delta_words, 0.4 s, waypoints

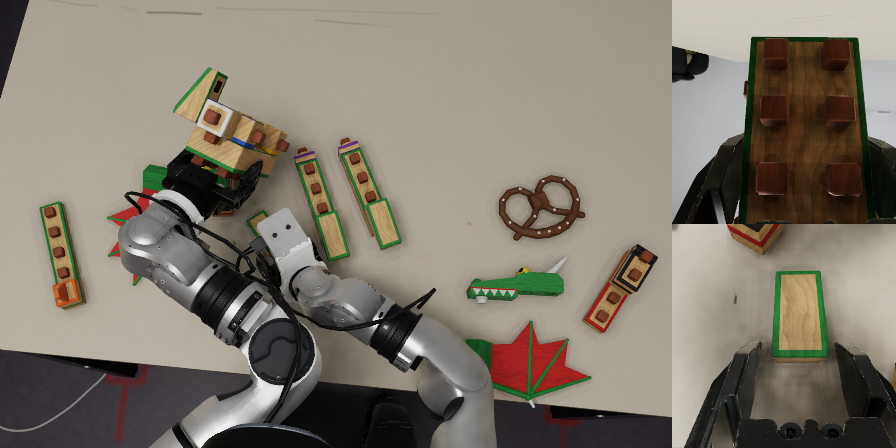R -85 892 247, -40 70 59, 84 2 55, 45. L -125 727 318, 44 41 80, -88 4 47, 63. Camera 919, 0 95 30, 100 0 0

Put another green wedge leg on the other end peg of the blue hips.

R down 3 away 3 tipaway 0 close 4 L right 0 close 41
